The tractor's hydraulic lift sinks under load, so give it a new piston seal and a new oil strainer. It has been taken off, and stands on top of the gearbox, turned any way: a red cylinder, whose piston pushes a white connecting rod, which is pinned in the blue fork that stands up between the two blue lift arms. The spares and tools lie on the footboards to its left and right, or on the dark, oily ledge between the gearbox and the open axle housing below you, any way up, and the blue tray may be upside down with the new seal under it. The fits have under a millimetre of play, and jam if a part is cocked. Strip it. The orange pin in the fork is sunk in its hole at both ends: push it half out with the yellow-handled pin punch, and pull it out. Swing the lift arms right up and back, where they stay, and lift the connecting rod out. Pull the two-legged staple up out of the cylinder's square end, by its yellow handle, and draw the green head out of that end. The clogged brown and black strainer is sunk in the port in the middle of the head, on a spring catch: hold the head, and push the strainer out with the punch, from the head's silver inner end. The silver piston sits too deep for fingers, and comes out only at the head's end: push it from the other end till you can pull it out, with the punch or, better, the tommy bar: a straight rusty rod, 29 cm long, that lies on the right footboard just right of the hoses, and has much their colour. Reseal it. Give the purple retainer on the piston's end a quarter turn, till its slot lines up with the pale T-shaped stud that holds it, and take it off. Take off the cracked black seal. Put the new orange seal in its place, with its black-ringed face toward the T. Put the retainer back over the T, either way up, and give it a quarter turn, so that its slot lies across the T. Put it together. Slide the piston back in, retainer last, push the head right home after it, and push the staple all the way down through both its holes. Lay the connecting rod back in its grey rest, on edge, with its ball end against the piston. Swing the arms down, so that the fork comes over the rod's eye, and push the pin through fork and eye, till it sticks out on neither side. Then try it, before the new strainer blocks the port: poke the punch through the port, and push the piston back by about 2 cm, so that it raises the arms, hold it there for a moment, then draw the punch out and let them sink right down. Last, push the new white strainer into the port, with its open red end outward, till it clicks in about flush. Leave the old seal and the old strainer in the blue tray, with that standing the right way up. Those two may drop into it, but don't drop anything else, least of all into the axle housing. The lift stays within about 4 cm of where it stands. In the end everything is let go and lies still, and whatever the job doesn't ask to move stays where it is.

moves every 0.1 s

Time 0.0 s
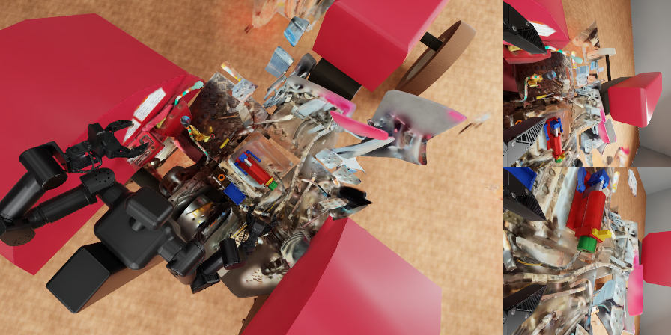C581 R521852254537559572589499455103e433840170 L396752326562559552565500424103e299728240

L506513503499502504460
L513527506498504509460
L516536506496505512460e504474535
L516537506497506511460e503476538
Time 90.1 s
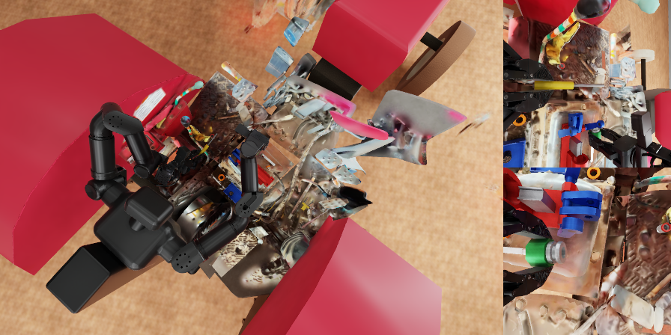C581 R508862331501600500559500581048e491787250 L436834322544573552576500435016e372735336

R501502498
R501502498
R501503498
R501503498
R501503498
R502502498
R501502498
R501502498
R502502498
R502503498
R502503498
R502502498
R502502498
R502502498
R502502498
R502502498
R502502498
R501502499
hold
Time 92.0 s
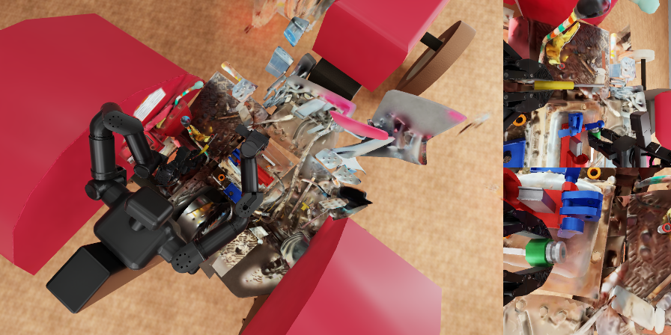C581 R509863331501600499559500581048e491787250 L436834322544573552576500435016e372735336

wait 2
R501503500
R500505500
R499504500
R499504500
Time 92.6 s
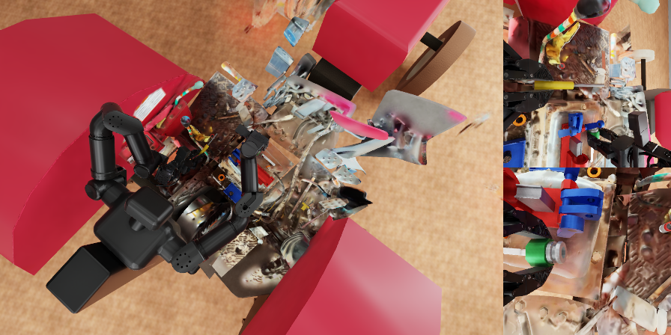C581 R509864331501600499559500580048e490788250 L436834322544573552576500435016e372735336

R500505500
R499504500
R499504501
R500500500
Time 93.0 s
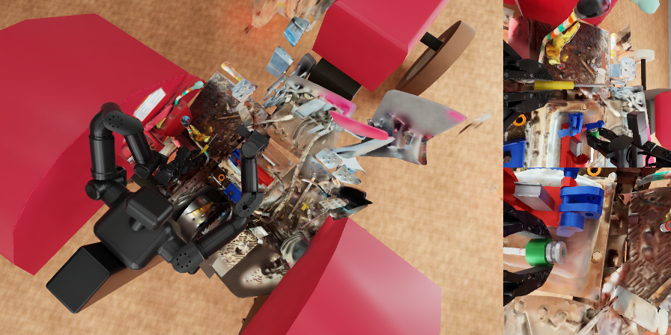C581 R509865331501600499559500580048e490788250 L436834322544573552576500435016e372735336

hold
hold
hold
hold
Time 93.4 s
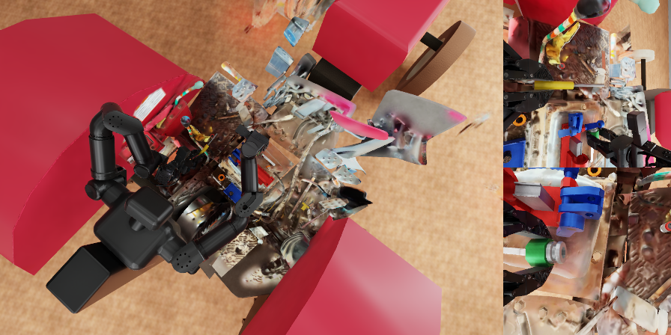C581 R509865331501600499559500581048e490788250 L436834322544573552576500435016e371735336

R500500500500500500519 L508502503499507498490
R500500500500500500519 L515504506499515495490
R500489500500500500516 L515503513501516495490
R500478500500500500506 L514505515502516497490
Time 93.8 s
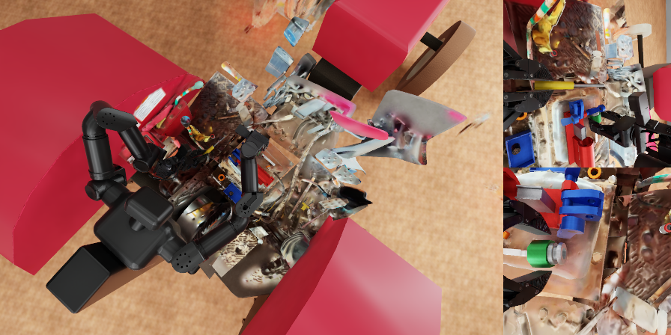C581 R509863330501600499559501581065e491787249 L442836322558571539560495420016e363733338

R501470502 L515504514502516498490
R501470502 L515504514503516500490e481493498
R507468497500502501500 L514502512503515501490e487492496
R513467491500504502500 L513501511503513501490
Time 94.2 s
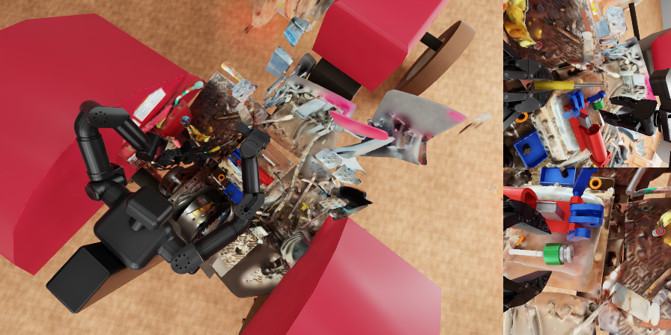C581 R509853330500600498560501580065e493783249 L447839325565571527541497409016e357731337

R514470491500505502500 L511500509503511501490
R518478487499505501500e509481492 L511501508503511502490
R523483482498506501500e510482490 L512501507503512503490
R529485480498507499500 L512500507503511503490
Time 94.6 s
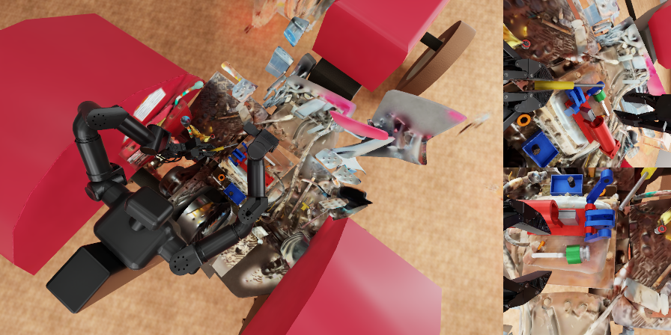C581 R518843323498600496566505575065e497776245 L452840327567573516522501403016e358727334

R526488480499507500500 L513501507503512503490
R526491478499508501500 L514502506502513503490
R525493478499508501500 L513501507502511503490
R525494478499507500500 L513501506502511503490
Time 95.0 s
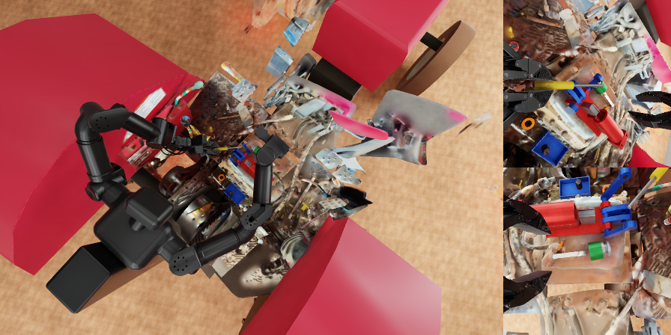C581 R527840316497600495573506568065e500774240 L456841329565576507507503400016e362725332

R527495477499507500500e509489485 L515502504502513503490
R525496479500507500500e508488486 L514503504502512503490
R517495488500504498500 L515506504501514503490
R506497496 L518507504501517504490
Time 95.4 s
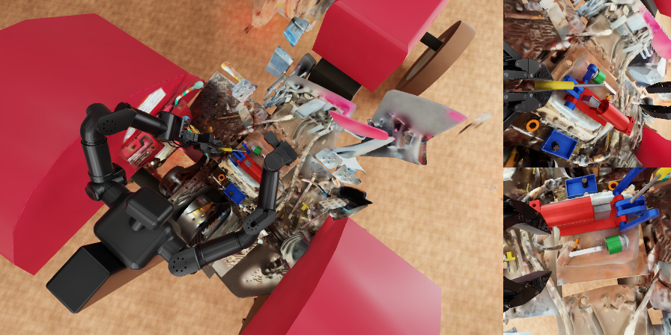C581 R535839308496600494578506562065e503771235 L462843330561579493484504401016e368726331

L519509507501517504490
L519510505501518504490e518518507
L517512505501518504490e516522510
Re499492501 L516509504499516503490
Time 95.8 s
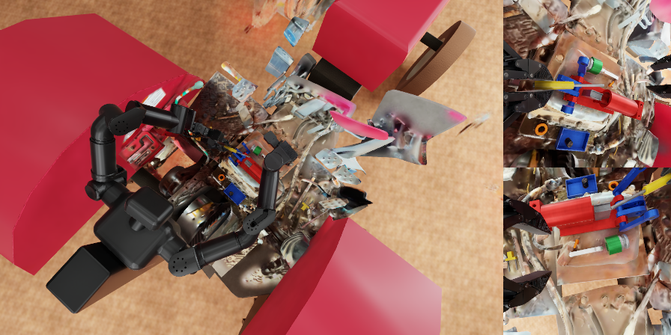C581 R535839308496600495578506562065e503770235 L469847332552582479458503409016e376732333

Re499491501 L510507503500510502490
R502498500 L508506501501510502490
L508505499500512502490e508516506
L509505501500510502490e506518508
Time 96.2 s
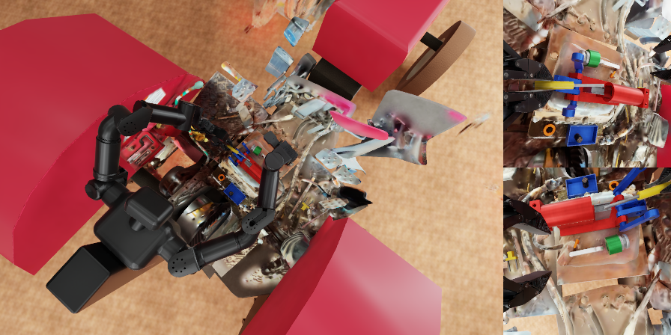C581 R535839308497600494578506562065e502768235 L472849333545585471444502417016e380737334

L507503500499506501490
L506502499499506501490
Re499493501 L506502499500508501490
Re499492501 L507503499501509502490
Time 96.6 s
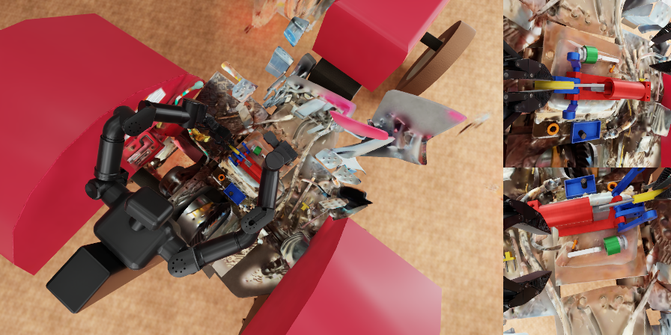C581 R535839308496600495578506562065e502768236 L474850333540585466436500423016e383741335

R503498499 L507503498500509502490e506515504
L506502497500506501490e501514506
L504501498
L501500499
